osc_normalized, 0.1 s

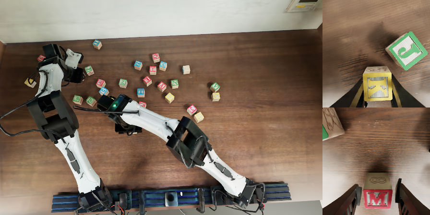R 273 147 26, -1 -2 -100, 3 -100 2, 48. L 538 395 22, 38 -9 -92, -23 -97 1, 30. Camera 22 31 908, 36 -1 -93, -4 -100 -1

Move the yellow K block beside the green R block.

[0.000, 0.000, 0.000, 0.000, 0.000, 0.000, 0.02, 0.000, 0.000, 0.000, 0.000, 0.000, 0.000, 0.72]
